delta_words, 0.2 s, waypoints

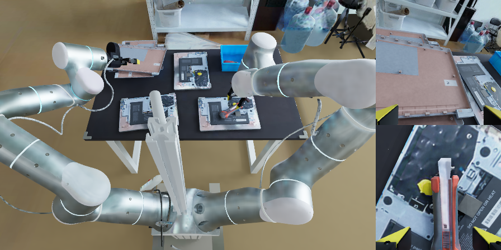R 219 889 661, -16 98 -7, 52 3 -85, 60. L -314 773 848, 50 64 58, 87 -37 -33, 85. Camera 970, -2 86 51, 100 2 0

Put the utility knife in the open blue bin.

R left 1 down 18 near 3 tipright 1 open 1
